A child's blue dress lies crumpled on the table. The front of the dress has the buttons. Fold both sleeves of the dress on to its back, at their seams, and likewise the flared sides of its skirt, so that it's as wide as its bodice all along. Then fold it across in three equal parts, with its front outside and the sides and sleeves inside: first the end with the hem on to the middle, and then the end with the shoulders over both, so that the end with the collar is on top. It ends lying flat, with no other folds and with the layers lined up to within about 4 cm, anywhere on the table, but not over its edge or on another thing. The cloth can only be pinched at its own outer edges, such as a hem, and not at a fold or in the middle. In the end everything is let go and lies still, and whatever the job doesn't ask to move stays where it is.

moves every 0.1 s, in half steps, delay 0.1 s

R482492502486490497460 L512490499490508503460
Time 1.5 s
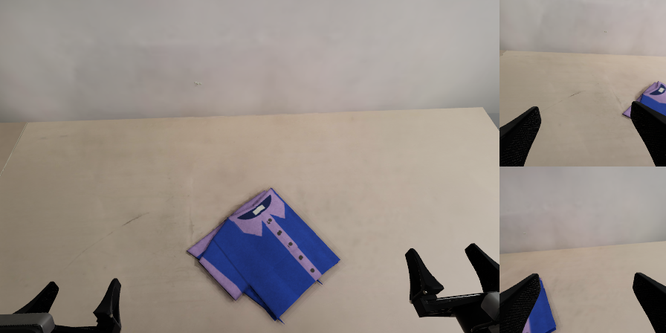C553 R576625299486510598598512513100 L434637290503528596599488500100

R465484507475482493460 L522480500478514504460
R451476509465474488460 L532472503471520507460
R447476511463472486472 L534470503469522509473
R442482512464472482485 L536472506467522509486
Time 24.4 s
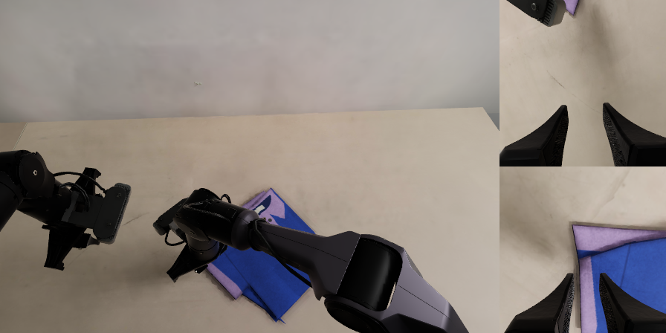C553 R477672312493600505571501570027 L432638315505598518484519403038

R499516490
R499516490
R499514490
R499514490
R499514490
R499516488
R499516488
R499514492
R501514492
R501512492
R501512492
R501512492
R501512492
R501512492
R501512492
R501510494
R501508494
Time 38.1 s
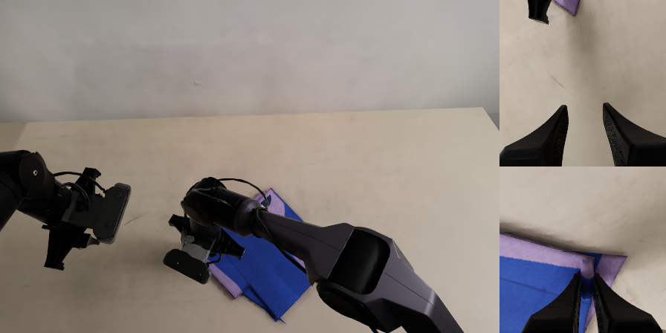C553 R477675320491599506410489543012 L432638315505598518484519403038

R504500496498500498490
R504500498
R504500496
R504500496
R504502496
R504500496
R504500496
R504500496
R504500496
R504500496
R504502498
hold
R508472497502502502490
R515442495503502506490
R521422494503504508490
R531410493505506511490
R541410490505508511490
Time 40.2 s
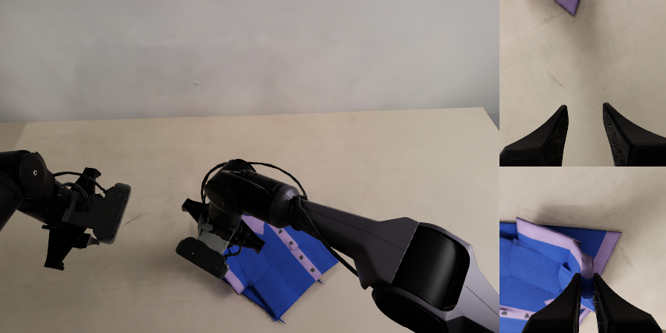C553 R486656317485598510413482547012 L432638315505598518484519403038

R556430485503510510490 L522508500496510502500
R562436484503510508490 L536514502494518503500
R564442482503512508490 L546518501491522505500
R566444480503512508490 L548516503491524505500
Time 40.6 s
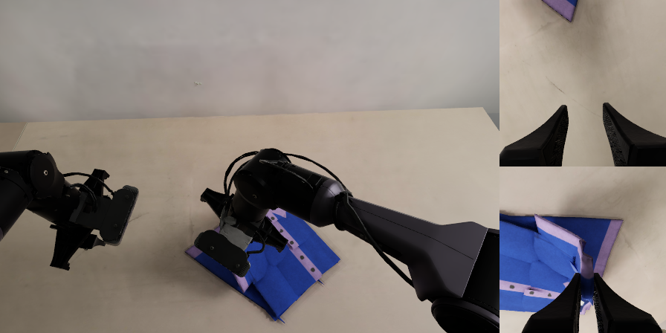C553 R496645315482598512417478551012 L436639314505599516478516404038

R568442481505512509490 L550514503491524505500
R566444480505510509490 L548512505493522505500
R570454479503512506490 L558514506493522505500
R577464477503514506490 L566518505493524505500
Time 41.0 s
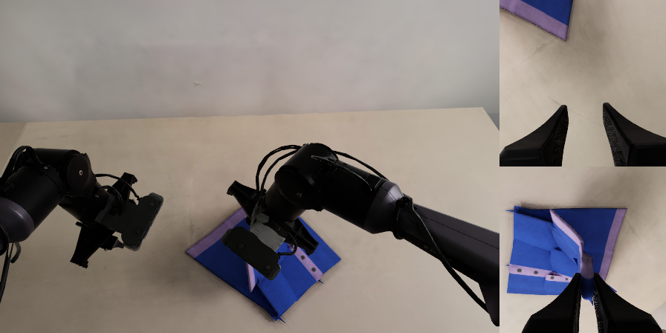C553 R507636312479597516421474556012 L444643315504599511465511407038

R581470476504514504490 L570518505493524505500
R579472476504514504490 L574520505491524505500
R574472479504514504490 L578520508491524505500
R570476481504514504490 L572520505491522507500
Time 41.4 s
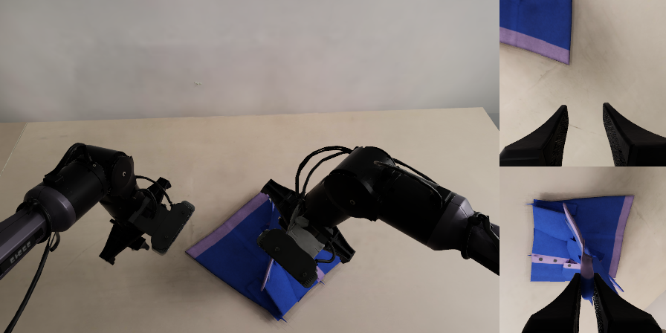C553 R519631308478596519426471561012 L456647316503600505452506413038

R546484486502508502490 L546512501495514506500
R525492488 L536508500496510504500
R511498491 L534506499498508504500
R509500491 L536506500498508504500
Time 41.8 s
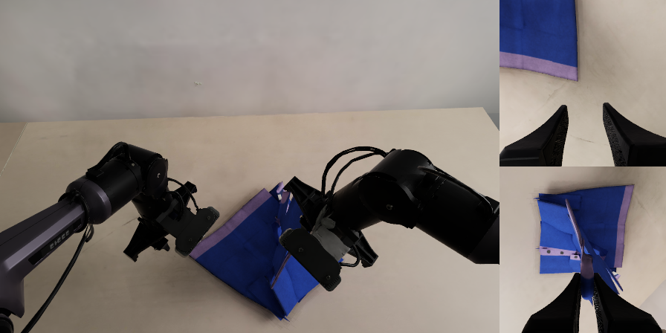C553 R525629307478595522430469564012 L464651316501600502444502417038

R509500491 L534506499498508504500
R509498493 L528504501498506502500
R509498493 L522502500498504502500
R509498493 L520500500498504502500
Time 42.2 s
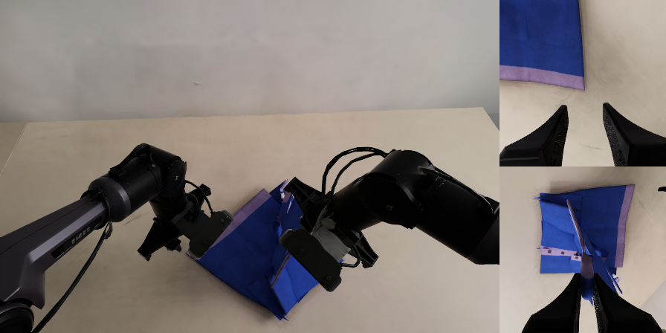C553 R525629307478595522430469564012 L469652316500600501440501420038

R507498493 L520500498498504502500
R507498493 L520500498498504504500
R507498493 L518500498498504504500
R507498491 L512498497
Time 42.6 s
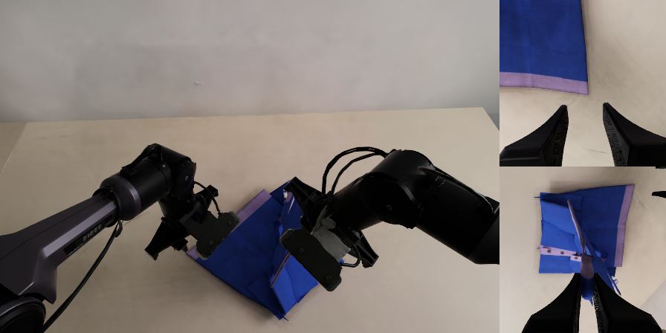C553 R525629307478595522430469564012 L472654317500600500439500421038

R507498493 L506496499
R507498493 L502494498
R507500493 L502494498
R507500495 L502494498
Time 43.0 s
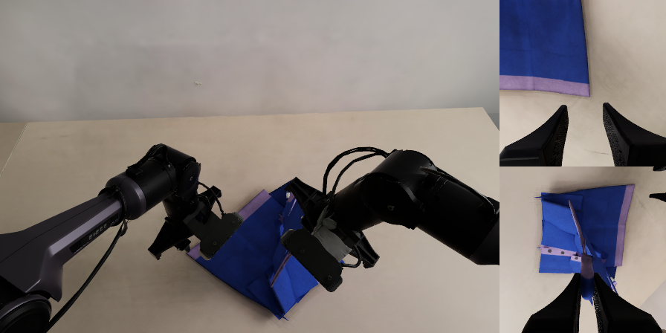C553 R526629307478595522430469564012 L473654317499600499438499422038

R505500494 L502494498
R505500494 L502494498
R505500494 L502496498
R505500494
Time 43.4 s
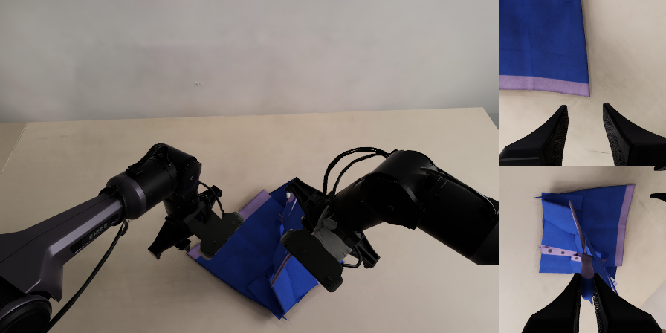C553 R526629307478595522430469564012 L473653317499600499438499422038

R505500494
R505500494
R502498496
hold
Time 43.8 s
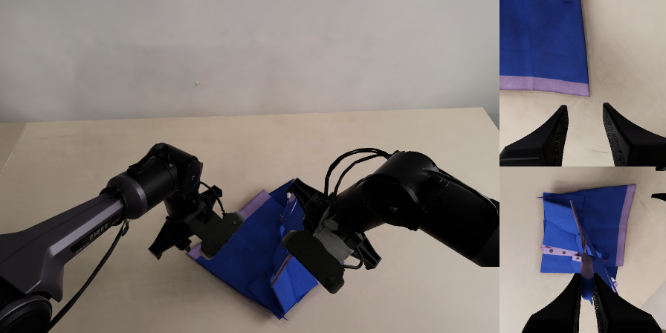C553 R526629307478595521430469564012 L474653316499600499438499422038

hold
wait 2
L500530498500496500500
L500560496500494500500
L501580494500492498500
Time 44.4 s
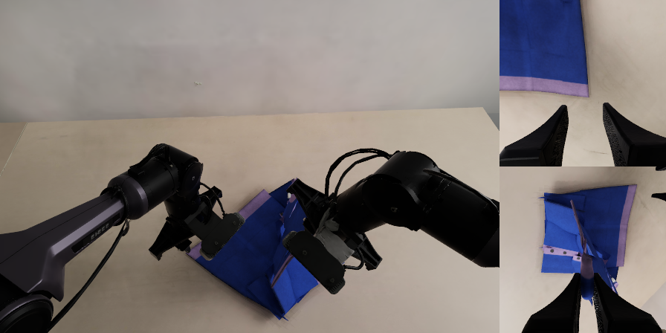C553 R526629306478595521430470564012 L473655316498600498439497421038

L502580496502492498500
L502568498502494498500
L502554500
L502544500502496498500
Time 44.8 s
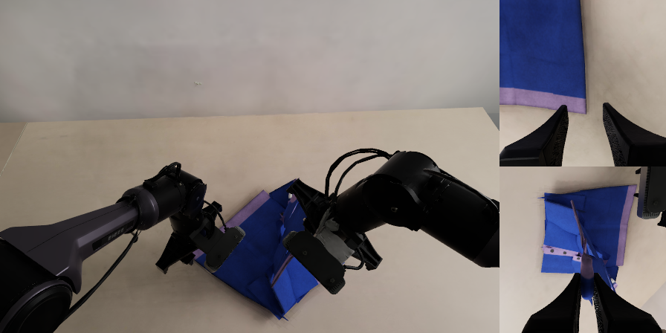C553 R526629306478595521430470564012 L473667315498600497442496419038

L502532500
L502526498
L500524498
L500526498
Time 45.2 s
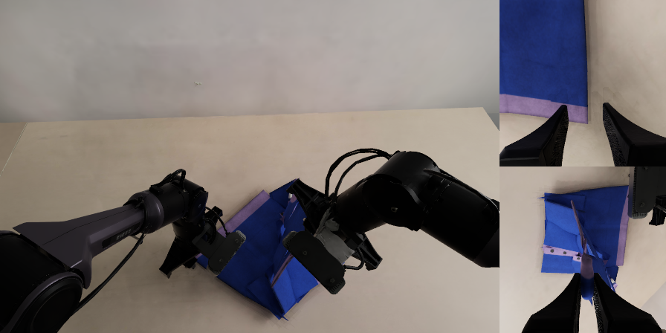C553 R526629306478595521430470564012 L473672315498600498443497418038

L500526498
L500524500
L500524500
L500520498
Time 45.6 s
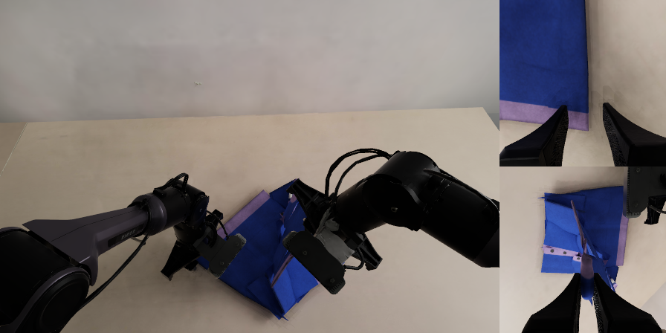C553 R526629306478595521430470564012 L473675315498600498443497418038

L498514498
L498508498
L498506498
L498506498
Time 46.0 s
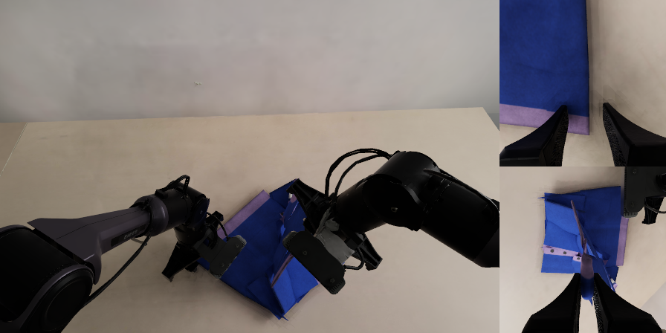C553 R526629306478595521430470564012 L473676315498600498443497418038

L498506498
L500506498
L500506498
L500504498
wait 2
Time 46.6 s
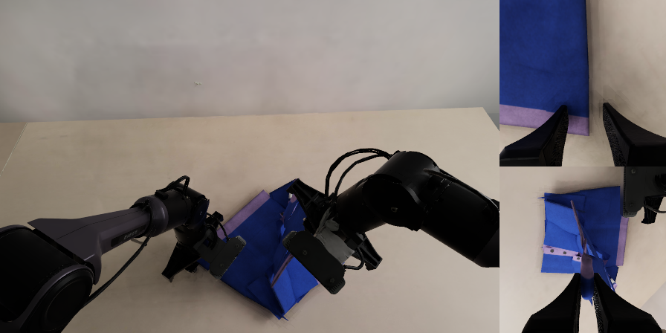C553 R526629306478595521430470564012 L473676315498600498443497418038

hold
hold
hold
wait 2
L500502500500500500462
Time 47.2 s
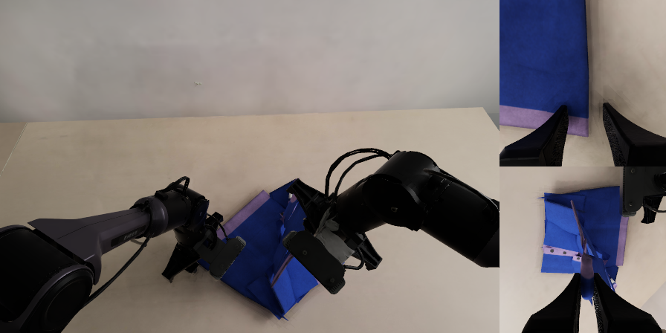C553 R526629306478595521430470564012 L473677315498600498443498418038

L500502500500500500462
L496502496498500500478
L496502496498500502489
L496500498498500502489
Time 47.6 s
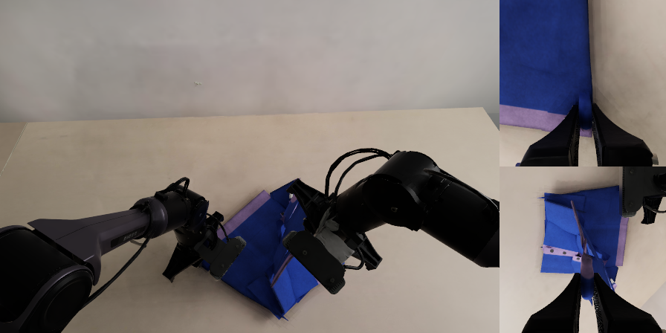C553 R526629306478595521430470564012 L474677315499600500443499418012

L496500498498500502489
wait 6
R502492502502504504490 L498470500506500499490
R503484506501508510490 L496440504517498496490
R505478509501510512490 L496416504523498494490
R503484508501508510490 L498430504519498496490
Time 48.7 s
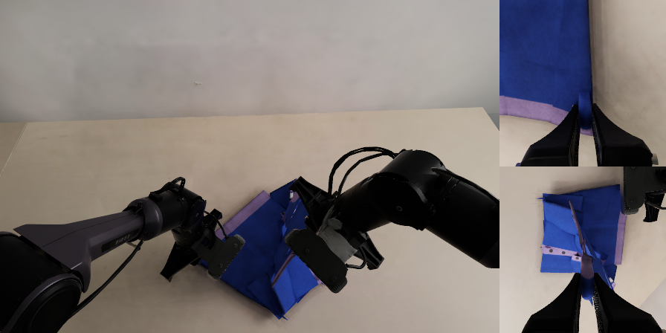C553 R527627307476595522432468566012 L473672315500600504443504418012

R503480514503510512490 L497430506519496496490
R504472520502514516490 L493424507520494496490
R504468524502516518490 L493416509522492496490
R503460534504520522490 L491412513524488496490
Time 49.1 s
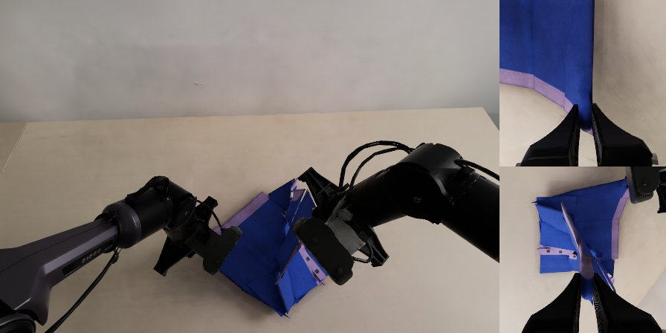C553 R528624308471593523438464570012 L473660317503599516446515417012

R502456540503524526490 L488410517524486496490
R502458540503524526490 L490418521522486496490
R502458542503524526490 L491412525524484496490
R502456544503526528490 L491408525527484495490
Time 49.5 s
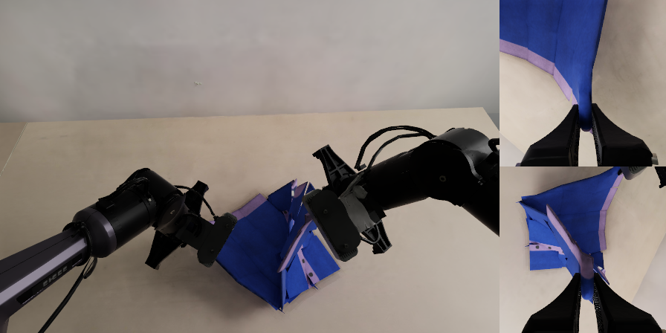C553 R529618313463589527452457576012 L471648319502596527452525416012

R502458542504526524490 L492414523525484494490
R505452553503530528490 L487408531527482495490
R512446565503534532490 L482402538529480495490
R516444578502536536490 L477398548529478495490
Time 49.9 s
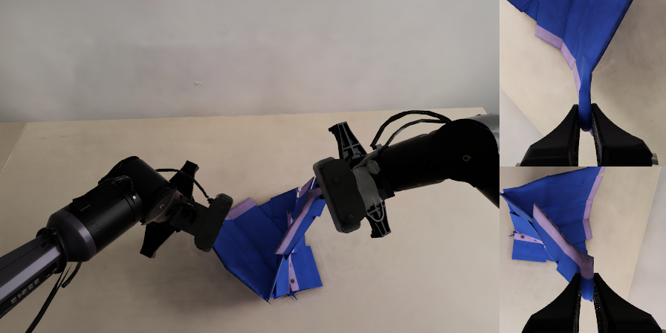C553 R530611320456583533469451582012 L469636323500592539460536415012

R518446586502538536490 L473398552531476495490
R519450590500538536490 L473400554531476495490
R521452593500538536490 L466400555531474493490
R523452593500540538490 L464398555531472493490
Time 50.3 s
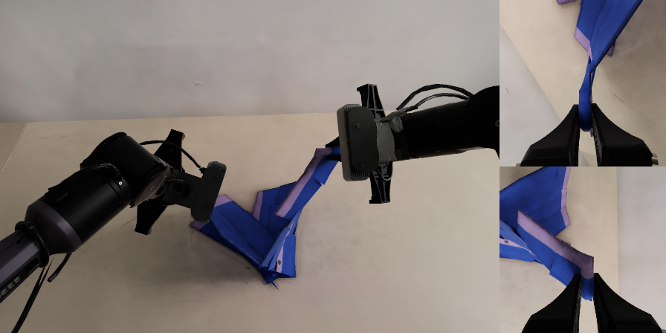C553 R534602332448574544496447585012 L466622330496586551471548417012

R523450593500540538490 L462398555529472493490
R523456595501536534490 L464410559526476497490
R525464595501532530490 L464424561524480498490
R525470593501528528490 L466434561522482500490
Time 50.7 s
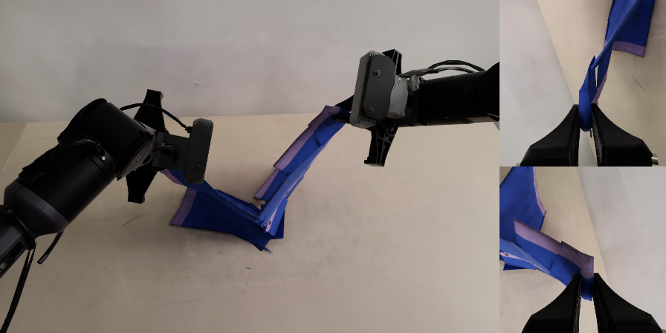C553 R537594346445563555522448583012 L461608339490578562483560422012

R527472593501526528490 L466434563522482500490
R527470593501526528490 L466432563524482500490
R529470593501528528490 L464432563524482500490
R529470593501528528490 L464432563524482500490
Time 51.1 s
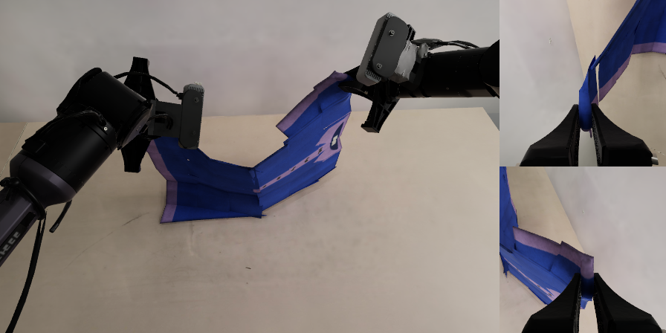C553 R541589359444556562540452578012 L457599349484571569489568427012

R529470593501528528490 L464430563524482500490
R531470594501528528490 L462430561524482500490
R526474597504522524490 L464434563524484500490
R522478599508518521490 L465438565524486498490
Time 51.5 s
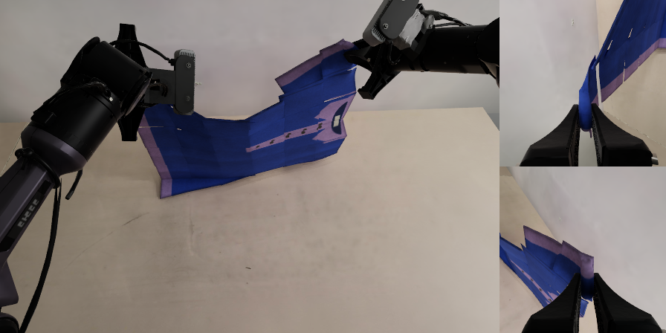C553 R545584373446548569556458572012 L452591360477563574494575435012

R517482594510516519490 L470442563522488498490
R515488574507512515490 L475452548518492498490
R514490564507510513490 L478456540516492498490
R512490558507510511490 L481458534516494498490
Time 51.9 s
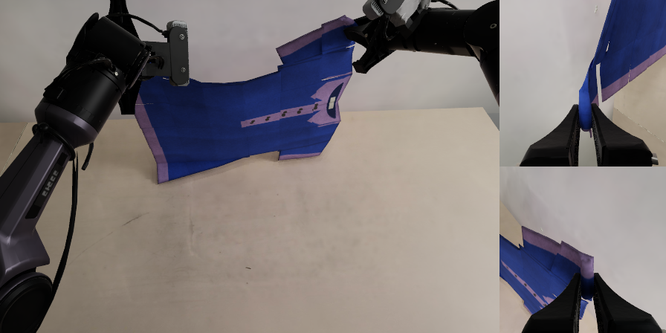C553 R546582386447541574563460567012 L449586370473557578499581441012

R513490554507510511490 L481460532516494500490
R511492549505508511490 L481464528514496499490
R512494543505508509490 L483464524512496499490
R513496535505508509490 L484466519512496499490
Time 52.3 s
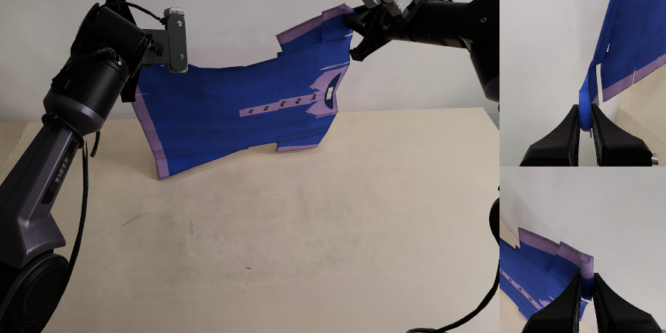C553 R547580393447537576566461564012 L447583375471553580500583445012

R511498531503506506490 L486468515510498499490
R511496531503506506490 L485470513510498499490
R511496529503506506490 L485468513510498499490
R511498527501506506490 L487468513510498499490
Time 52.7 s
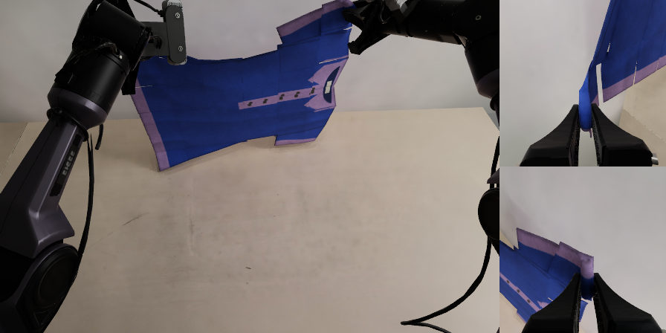C553 R547579397447534578567461563012 L447582378470551581502585447012

R510502521502506504490 L489472509508498501490
R509504515500506504490 L490476503506498501490
R509506513 L490478499
R511506513 L490478499506500501490
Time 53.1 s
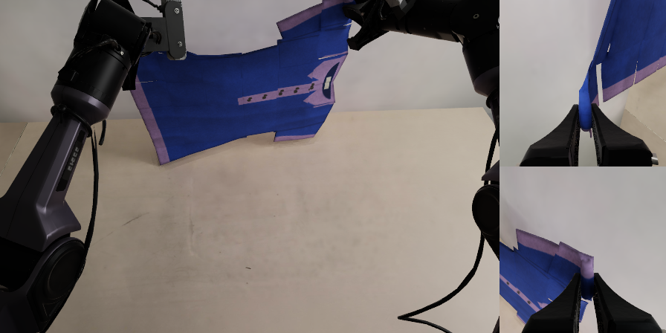C553 R547579398447532579569462562012 L446581380470550581502585448012

R509506511 L490476499506500501490
R509506511 L490476499506500501490
R509506511 L490476499506500501490
R509506511 L490476499506500499490
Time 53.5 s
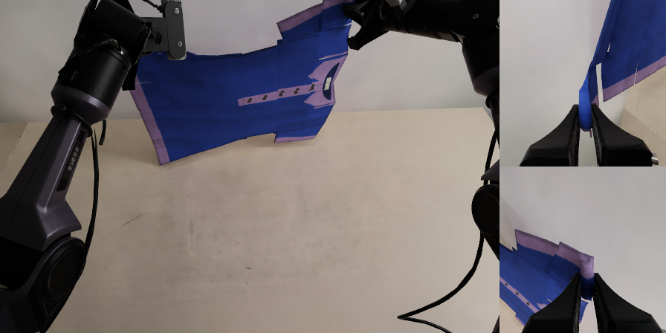C553 R547579399447532579569462562012 L446581380470550581502585448012

R509506511 L490478499506500499490
R509506511 L490478499506500499490
R509504511 L492478499506500499490
R507504507 L492478499506500499490
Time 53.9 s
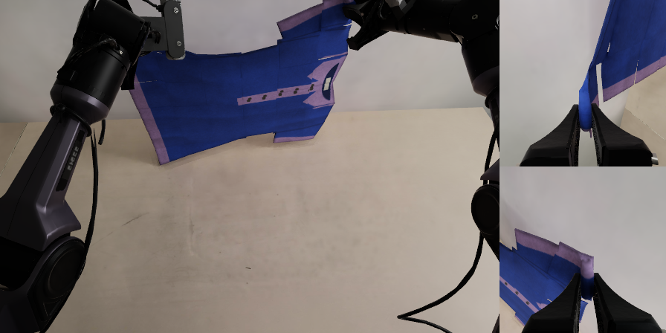C553 R547579399448532579569463561012 L446581380469550581502585448012

R506500505 L494478497506500499490
R504498502 L492478497506500499490
R504498502 L494478499506500499490
R504500502 L494478499506500499490
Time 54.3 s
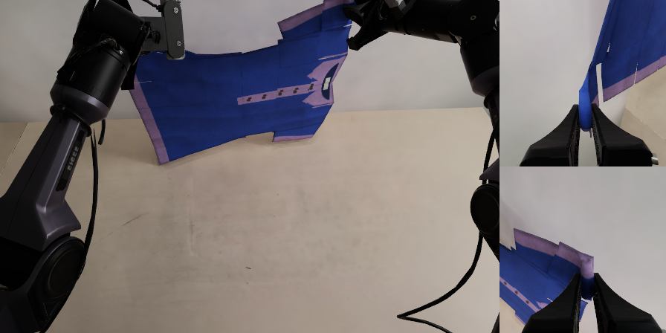C553 R548580400448532579570463561012 L446581380469550581502585448012

R504498502 L492478497506500499490
R504498502 L492478497506500499490
R504498502 L492478497506500499490
R504498502 L494478499506500499490
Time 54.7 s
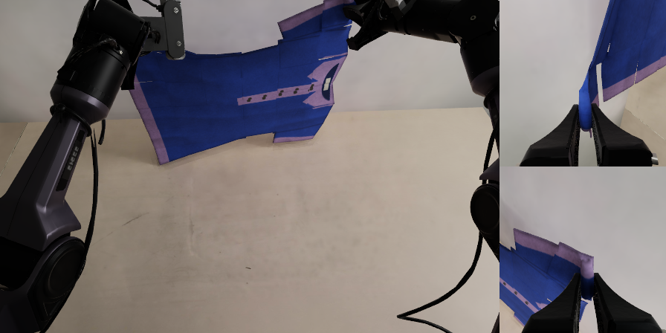C553 R548580400448532579570463561012 L446581380469550581502585448012

R504498502 L494478499506500499490
L492478497506500499490
R504498502 L492478497506500499490
R504498500 L492478497506500499490
R504498502 L494478499506500499490
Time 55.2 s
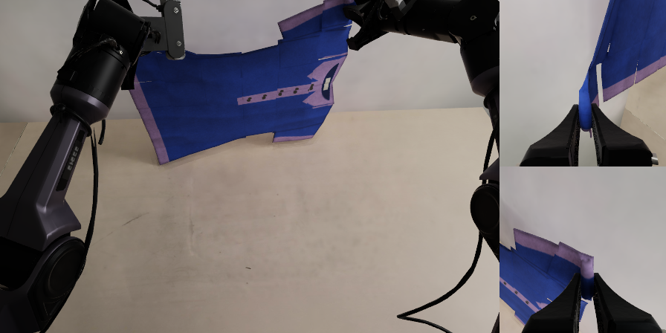C553 R548580400448532579570463561012 L446581380469550581502585448012

L492478497506500499490
L494478497506500499490
L494478499506500499490
L494478497506500499490
L492478497506500499490
R504518478494500499508 L494490475502500500508
R504540456486498499500 L497504451496500500500
R504554438480498498500 L500508436494502499500
R499534446486496499500 L503494450498502498500
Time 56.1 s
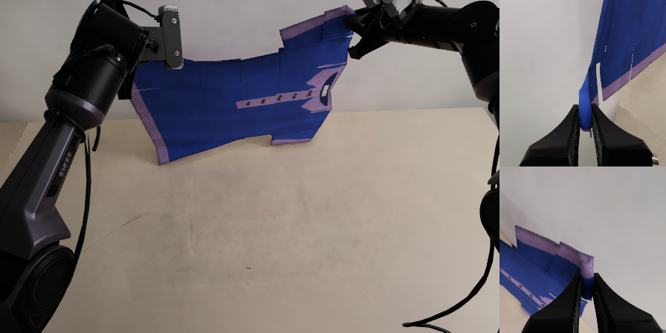C553 R549586396449538577571467563012 L445585375468554578502582443012

R500528442488496499500 L507496448500502498500
R502532436488498499500 L508504440498502498500
R503542428486498499500 L507514430496502496500
R502530444490498499500 L505504448498502496500
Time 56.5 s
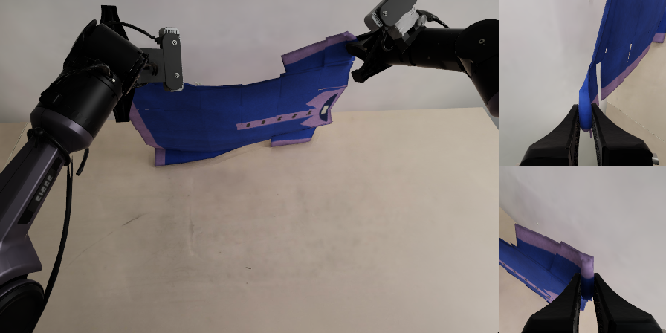C553 R550593387449545573570472566012 L445589365468559574502578438012

R500528440490496499500 L505504446500502496500
R503530432490496499500 L506510438500500496500
R504534422490498499500 L507518428499500494500
R500524438492498499500 L505508446
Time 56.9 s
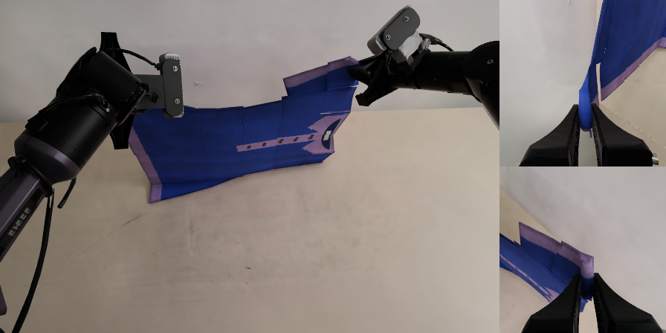C553 R551599377449551569569477568012 L446594354469564571503575434012

R500522436 L506506444503502494500
R501522428496498502500 L507508434503504494500
R502528416494498501500 L508510424503506494500
R501518434 L508502444503506494500
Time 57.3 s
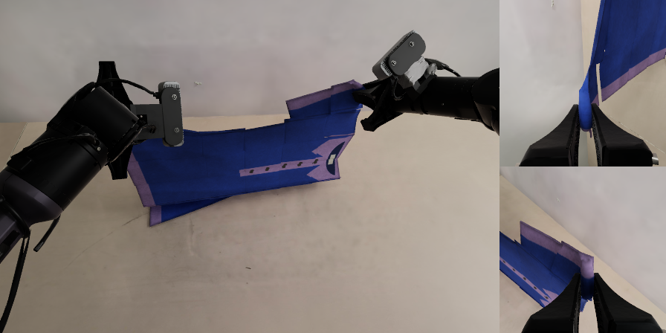C553 R552604366449554567569480569012 L447599343471567569504573431012

R500522436496496500500 L508506444503506494500
R501528430496498500500 L508514439501504494500
R502536420494498499500 L509524427499504492500
R500526438 L505514446499502492500
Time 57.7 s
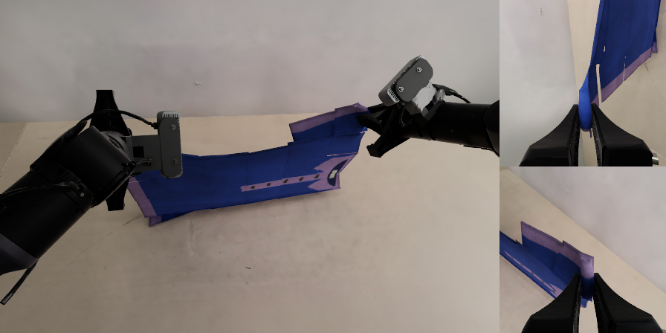C553 R553609355449557565569482570012 L449603332474569568503571430012

R500530442494496499500 L501522448497502492500
R500538438494498499500 L504532442493500489500
R501548428492498499500 L507544432489500485500
R498538443494496499500 L507534446491500487500
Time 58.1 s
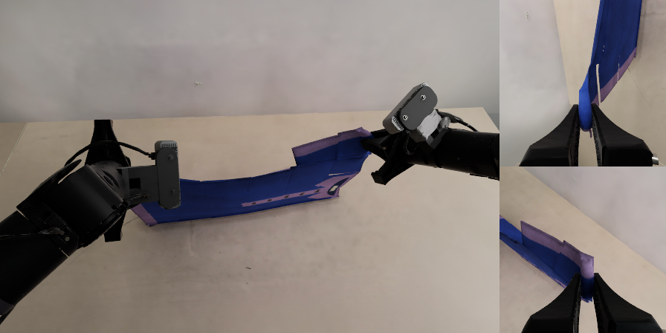C553 R554615345450560563569484570012 L449609323477572566504568427012

R500538444494496499500 L505536446489500487500
R500542438492498499500 L508540442489500485500
R499550430490498499500 L509548433487500485500
R498538443492496499500 L507536446489500487500
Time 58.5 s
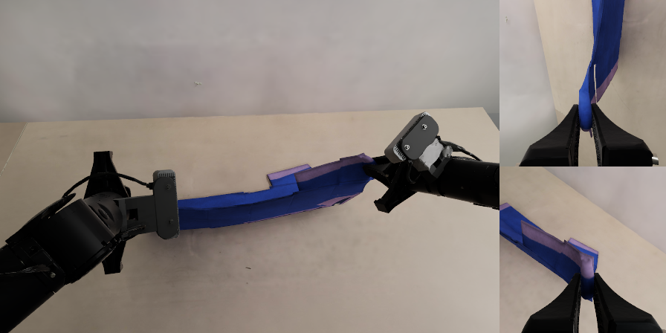C553 R555621335451563560569486571012 L450616313481578560507562422012

R499542446492496499500 L507540448487498487500
R500550442488496499500 L508546444483496488500
R497560431486496499500 L508556439479494488500
R497564431482496500500 L508562437473492487500
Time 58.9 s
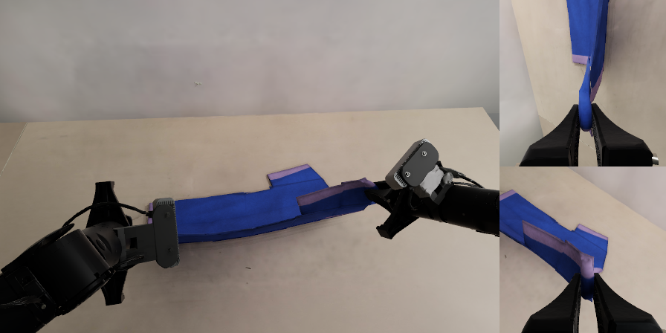C553 R556629327451566557569490571012 L451624305485583553511555417012

R497568433480496500500 L508564437471490489500
R496564439480496500500 L510560443471490491500
R496566437480494500500 L510560443471488491500
R496568435478494500500 L510564443469488491500
